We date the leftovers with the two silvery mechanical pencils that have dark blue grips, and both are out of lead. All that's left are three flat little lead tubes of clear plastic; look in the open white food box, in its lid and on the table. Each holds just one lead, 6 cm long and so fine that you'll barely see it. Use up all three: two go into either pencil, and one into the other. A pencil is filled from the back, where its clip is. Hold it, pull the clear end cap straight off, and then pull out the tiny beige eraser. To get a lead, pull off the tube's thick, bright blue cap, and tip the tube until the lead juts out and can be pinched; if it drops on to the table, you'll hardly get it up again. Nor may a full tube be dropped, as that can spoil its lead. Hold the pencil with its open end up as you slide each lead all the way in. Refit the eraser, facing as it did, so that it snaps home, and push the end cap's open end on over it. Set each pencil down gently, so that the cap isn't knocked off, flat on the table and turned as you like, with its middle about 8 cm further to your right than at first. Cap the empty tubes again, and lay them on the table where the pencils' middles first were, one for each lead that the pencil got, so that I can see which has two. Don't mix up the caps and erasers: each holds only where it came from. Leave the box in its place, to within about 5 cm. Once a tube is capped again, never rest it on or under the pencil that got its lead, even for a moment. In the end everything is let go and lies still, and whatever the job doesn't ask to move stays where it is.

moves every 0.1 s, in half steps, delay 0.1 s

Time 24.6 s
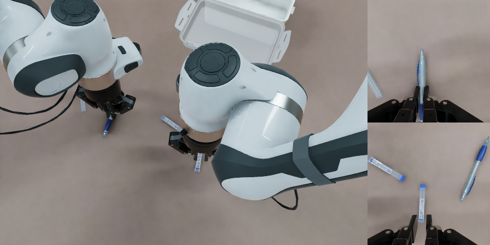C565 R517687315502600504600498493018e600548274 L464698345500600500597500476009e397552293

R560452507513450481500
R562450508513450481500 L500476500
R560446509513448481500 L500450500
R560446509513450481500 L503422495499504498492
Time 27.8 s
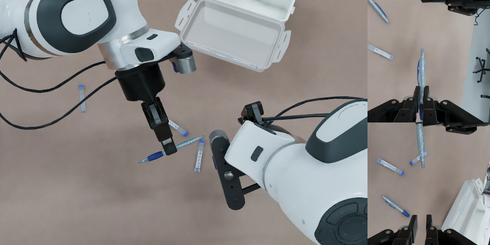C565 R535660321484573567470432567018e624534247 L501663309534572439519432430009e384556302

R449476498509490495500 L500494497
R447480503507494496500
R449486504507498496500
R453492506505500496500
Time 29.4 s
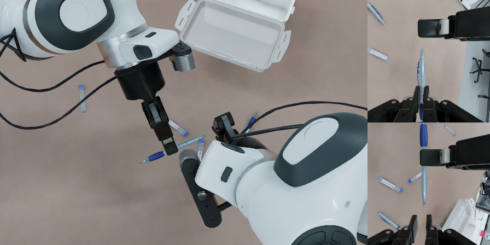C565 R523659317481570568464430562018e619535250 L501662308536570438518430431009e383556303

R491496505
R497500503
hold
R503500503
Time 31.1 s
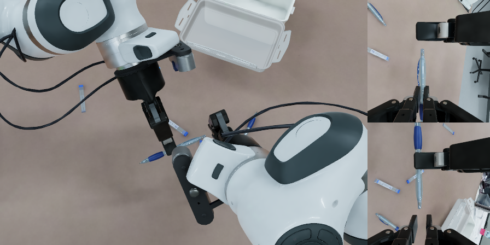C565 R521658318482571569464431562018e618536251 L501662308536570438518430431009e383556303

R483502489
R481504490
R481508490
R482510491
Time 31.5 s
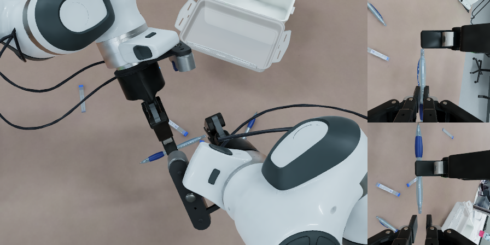C565 R519657316481570569464430562018e617536251 L501662308536570438518430431009e383556303

R486512493
R491512495
R493510495
R495508497
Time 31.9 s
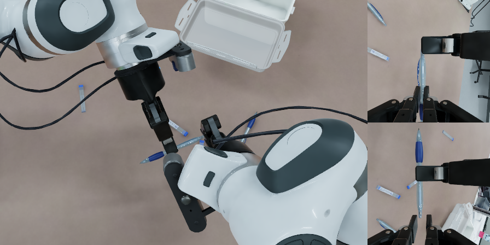C565 R518658315481570569463430562018e616536252 L501662308536570438518430431009e383556302

R495508497
R496506498
hold
hold
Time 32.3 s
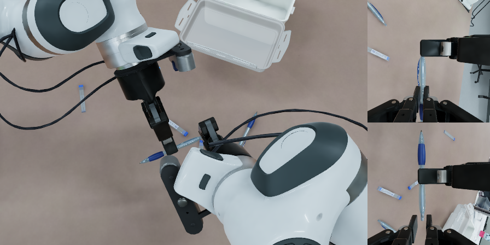C565 R517659315482571569463431562018e615536252 L501662308536570438518430431009e383556302

hold
R503498503
R501498502
R503498500
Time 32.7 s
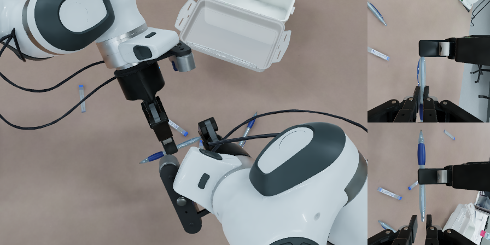C565 R517659315483571569464431562018e615536253 L501662308536570439518430431009e383556302

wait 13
R503496500
R503496500501500502500
R503496500
R503496500
R503496500
R503496500
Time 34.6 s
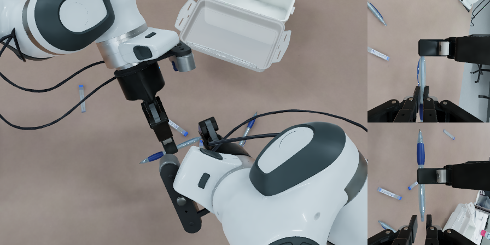C565 R517659315483571569465430563018e615536253 L501662308536570438518430431009e383556302

hold
hold
R500498500501500502486
R498500501501500502486
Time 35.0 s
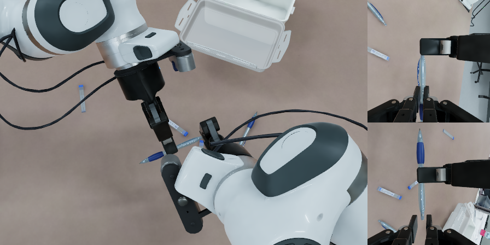C565 R517659315482570569465430562017e615536252 L501662308536570438518430431009e383556302

R498502501500500500487
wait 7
R501500502
R503500503
R505500503
R507498505
R507498502
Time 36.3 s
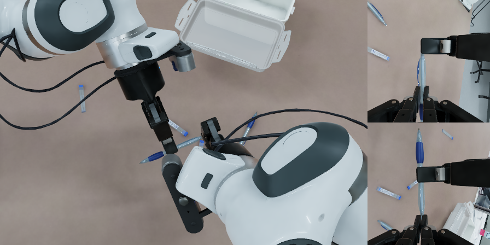C565 R518659315482570569465430562005e616536252 L501662308536570439518430431009e383556302

R507498502
R507498502
R507498502
R507498502
R507498502
R505498503
R505498503
R504498502
R504498502
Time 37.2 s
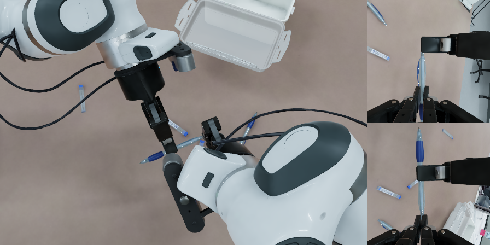C565 R518659315482570569465430562005e616536252 L501662308536570439518430431009e383556302

hold
hold
R496500498
R496500498
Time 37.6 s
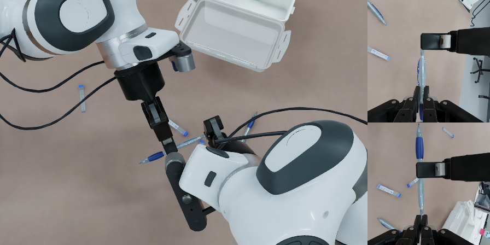C565 R519658316482570569465430562005e616536252 L501662308536570439518430431009e383556302

R496500498
R496500498
R496500498
hold
hold
hold
hold
hold
hold
hold
hold
R498500501
R500502503
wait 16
R500502503
hold
hold
hold
hold
hold
hold
hold
R501502502503498500496
R504500502
R504500502
R506500500
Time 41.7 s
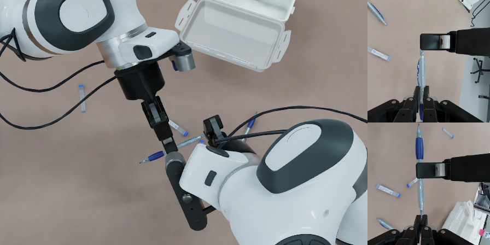C565 R519658316482570569464430562005e616536252 L501662308536570439518430431009e383556302

R504500499
R504500499
R504500499
R504500499
R504500499
R504500499
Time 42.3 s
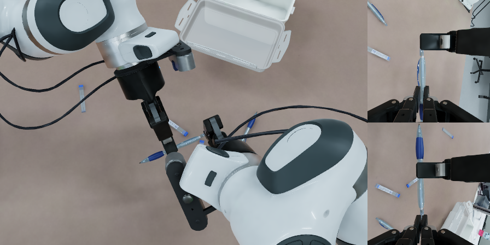C565 R519658316482570569464430561005e616536252 L501662308536570439518430431009e383556302

R504500499
R504500499
R504500499
R504500499
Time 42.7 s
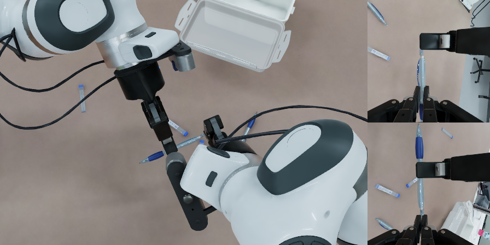C565 R519659316481569570465429561005e616536252 L501662308536570439518430431009e383556302

R504500499
R504500499
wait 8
R503500497
R502500496498500501496
R502500496
hold
L503500503
R493496498 L501502507
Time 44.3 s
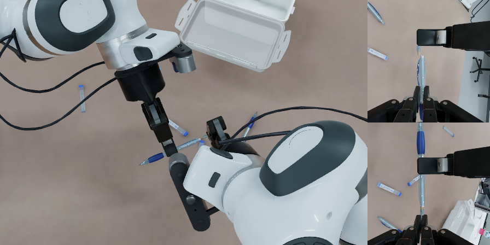C565 R520659316482570569465430562005e616536252 L501661307535570438518430431009e383556302

R490492498 L496506511
R492492499 L497506513
R493492501 L497506513
R494492502 L498506510
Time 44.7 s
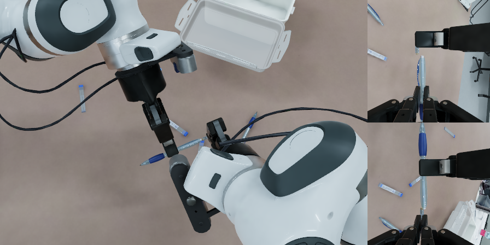C565 R520660315482570569465430562005e616536252 L501661307535570438517430431009e383556302

R494492502 L498504507
R494494502
R496498501
hold
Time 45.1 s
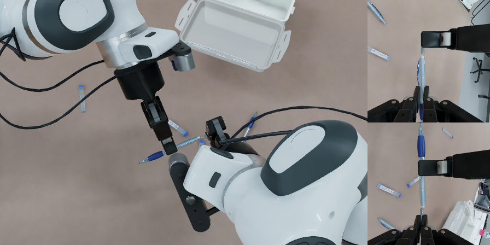C565 R519659316481570569465429562005e617536251 L501662308535570438518430431009e383556302

hold
hold
R498502501
R497502503
R498502501
R498502501
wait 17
R501502502
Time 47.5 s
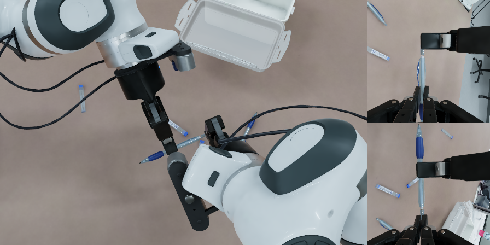C565 R519658316481570569465429562005e617536251 L501662308536570438518430431009e383556302

hold
hold
hold
hold
hold
R502498499
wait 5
R502498499500500497496
hold
hold
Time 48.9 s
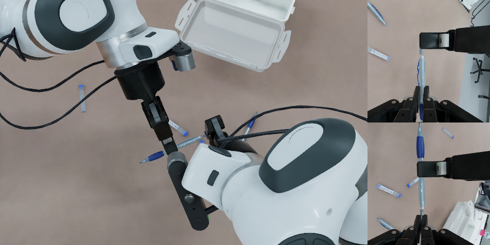C565 R519659316482570569465430562005e616536252 L501662308536570438518430431009e383556302

R500496500
hold
hold
hold
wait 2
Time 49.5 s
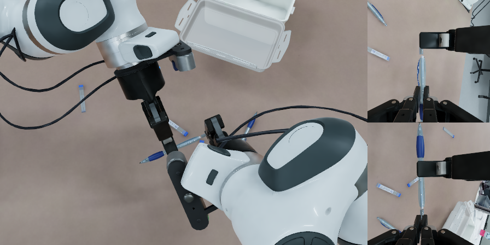C565 R519659316482570569464430562005e616536252 L501662308536570438518430431009e383556302

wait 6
R507498502
R511498504
R511498504
R518496506
R523496509
R523496509
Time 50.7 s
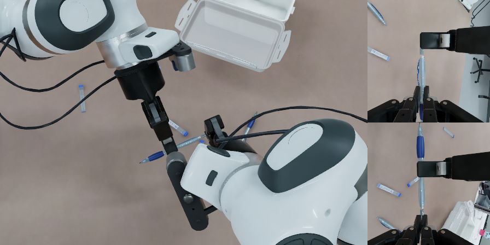C565 R519659316482570569464430562005e616536252 L501662308536570438518430431009e383556302

R521496506
R520496502
R518498500
R518498500
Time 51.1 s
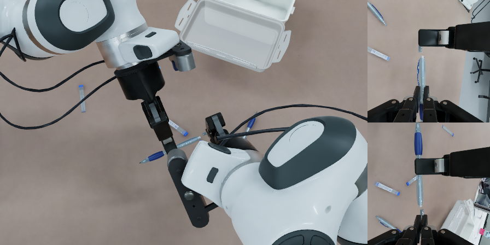C565 R520658317483570569464430562005e617536252 L501662308536570438518430431009e383556302

R518498500
R516498500
R510496499
R506498500
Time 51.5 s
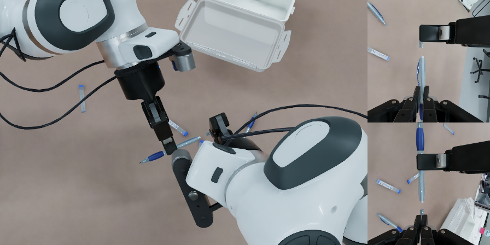C565 R522658317483570569464430562005e618535251 L501662308536570438518430431009e383556302

hold
hold
R496502501
R496502501
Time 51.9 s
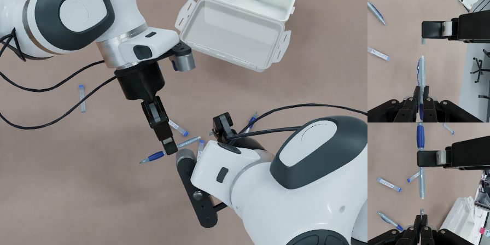C565 R523658317482570569464430562005e619535250 L501662308536570438518430431009e383556302

R496502501
R496502501
R496502501
R496502501
R496502501
R496502501
R496502501
R496502501
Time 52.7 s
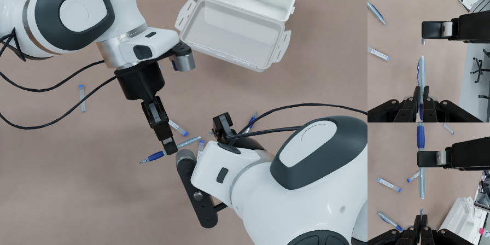C565 R523658317482570569464430562005e619535250 L501662308536570438518430431009e383556302

R496502501
R496502501
R496502501
R496502501
R496502501
R516500510
R535498517
R564500527496500501496
R588500533492498499496
R579496522
R587494523492494496496
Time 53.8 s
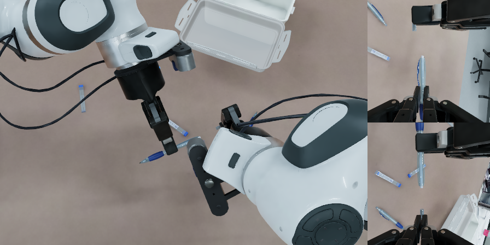C565 R528660322482573566464432564005e620535251 L501662308536570438518430431009e383556302

R590496521489490496496
R588498520488490495496
R597504525485488494496
R598506527482488494496
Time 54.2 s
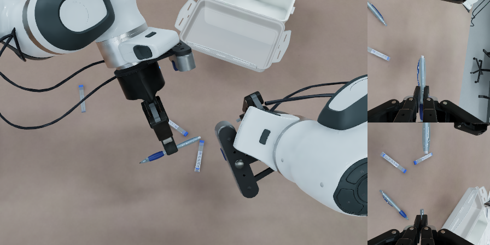C565 R538662327480578559459438567005e624534250 L501662308536570438518430431009e383556302

R590508521481488495496
R592510522481490495496
R592510522478490495496
R585510517481492495496
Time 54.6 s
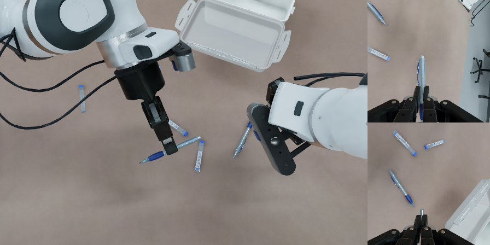C565 R550664333478584549452447570005e627534252 L501662308536570438518430431009e383556302

R588512518478492495496
R589516516478490495496
R580516508478490495496
R583518506476488497496
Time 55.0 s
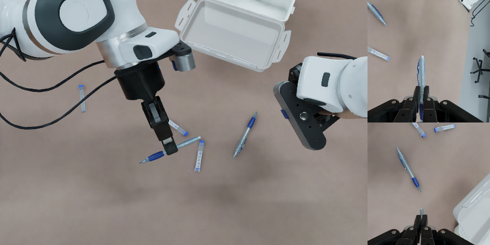C565 R562667340479589540447456573005e631534254 L501662308536570438518430431009e383556302

R588520505472486498496
R580520498472488498496
R574520492469486497496
R567518493467486499496
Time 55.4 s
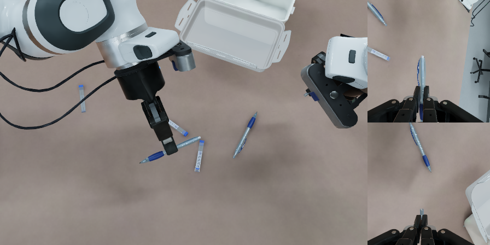C565 R576671347481593530441465573005e635534258 L501662308536570438518430431009e383556302

R554512496469488500496
R555512503467488501496
R553514507467486501496
R548514507469486503496
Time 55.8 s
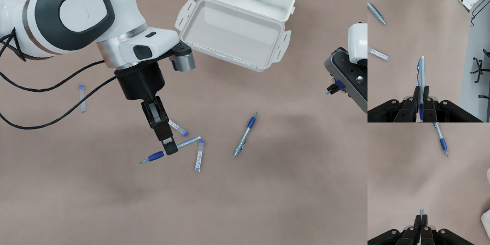C565 R589674350483597517436476573005e638534261 L501662308536570438518430431009e383556302

R553518516470486499496
R558524522471486496496
R553526523474488493496
R558534532478488487496
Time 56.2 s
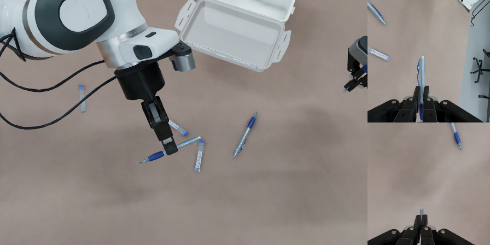C565 R599675353479598502431484571005e634535264 L501662308536570438518430431009e383556302

R560544534479488481496
R548544523481490484496
R536554514489492483496
R522560510497494484496
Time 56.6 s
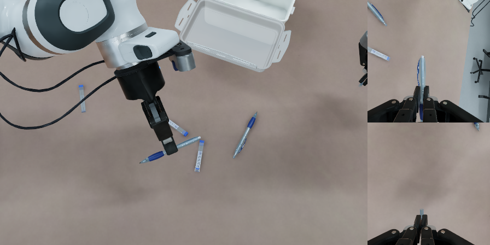C565 R609678358487599495427494568005e617539268 L501662308536570438518430431009e383556302

R503558500504496486496e452526524
R492556496510498487496e469518516
R485550492512502490496
R487548482512504490496
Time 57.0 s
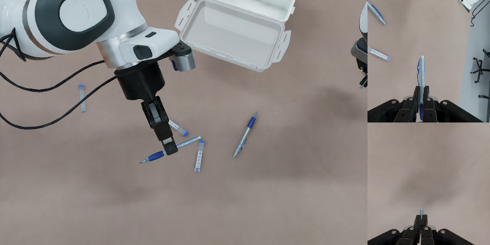C565 R613686362499600498424500565005e606544272 L501662308536570438518430431009e383556302

R492546478512504490496
R492546478512506490496
R492538478509506492496e483510501
R491532476506508495496e488506502
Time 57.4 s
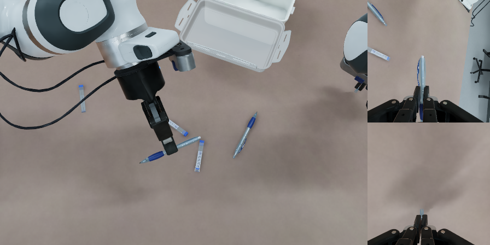C565 R613691362506600506423500564005e603546273 L501662308536570438518430431009e383556302

R492524475505508496496
R496516477503506497496
R499514477
R499512477500504497496
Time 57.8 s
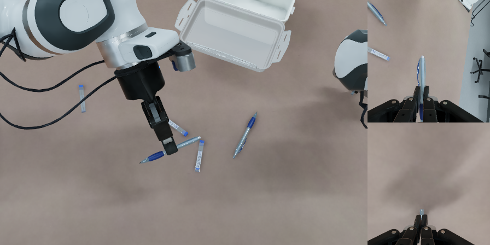C565 R612694362509599511424500565005e601547273 L501662308536570438518430431009e383556302

R498514476500504497496
R498514476502504496496
R497516474502504496496
R497516474503504495496
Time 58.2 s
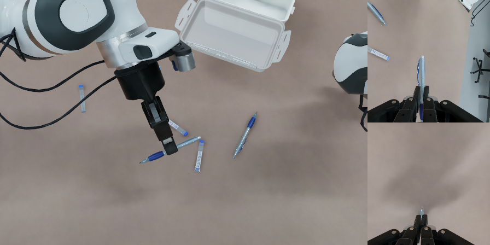C565 R612694362510599513424499565005e600547273 L501662308536570438518430431009e383556302

R497516474500504494496
R498516473500504494496
R499516474500506494496
R501514476503506495496
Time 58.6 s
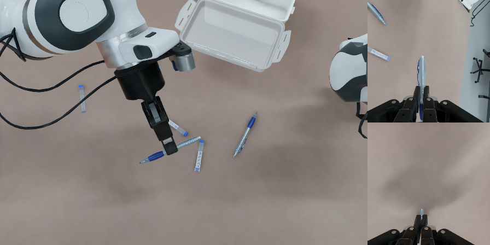C565 R611695362511598515424499564005e599548272 L501662308536570438518430431009e383556302

R503514476503504495496
R502514475503504495496
R502514475502504493496
R502512475504506492496
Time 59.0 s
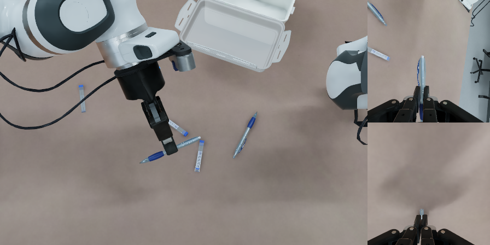C565 R611695362514597518424499564005e597549272 L501662308536570438518430431009e383556302

R502510475507506489496e476508481
R505508475510504487496e467512473
R508506475513504484496
R509506474514504483496
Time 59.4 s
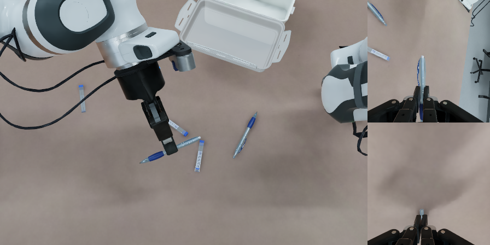C565 R610695362518596523424499565005e593550270 L501662308536570438518430431009e383556302

R512504477516504481496
R513504478516506481496
R515504480516506481496
R517502480517506483496
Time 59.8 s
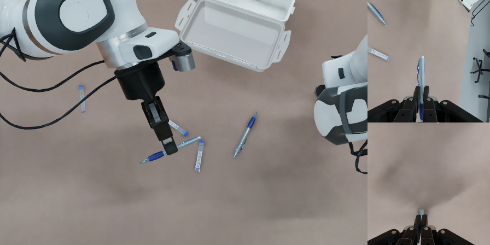C565 R609695361525592530423499564005e586554264 L501662308536570438518430431009e383556302

R519502482517506483496
R519500482517506483496
R521500482519506482496
R520498483519508482496
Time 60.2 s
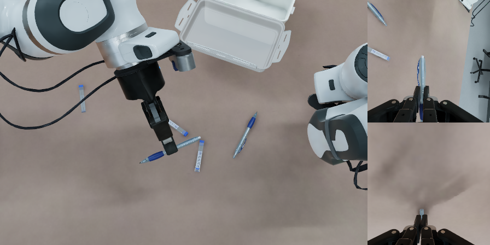C565 R609696361531587538423500564005e578559259 L501662308536570438518430431009e383556302

R523496484520508483496
R524494485521508482496
R524494485521508482496
R524494485521508482496
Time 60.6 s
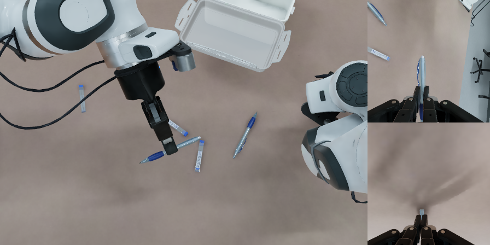C565 R608696360538581545423501564005e571567251 L501662308536570438518430431009e383556302

R524494485521508482496
R524494485521508482496
R526494484521508482496
R526494484521508482496
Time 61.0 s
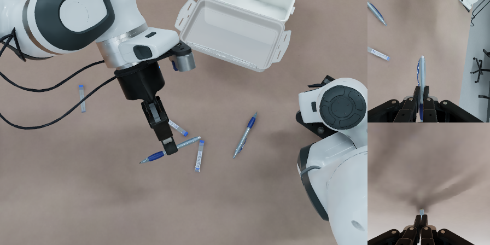C565 R608695360543573552423501563005e565577242 L501662308536570438518430431009e383556302

R526494484520508483496
R524494485520510483496
R524494488517510489496
R521496490512508493496
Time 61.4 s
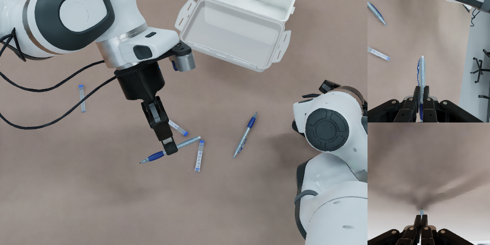C565 R608695359548566558423502563005e561587233 L501662308536570438518430431009e383556302

R520496493507508496496
R521498490503510500496
R521498490501510504496
R521496490501510504496
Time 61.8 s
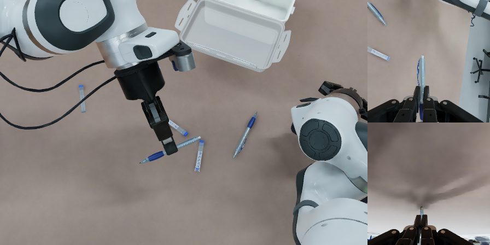C565 R609694360551561561423502563005e560593228 L501662308536570438518430431009e383556302

R519496492500508503496
R518494493500508503496
R519492495498506501496
R520490496498506501496
R519490495498506501496
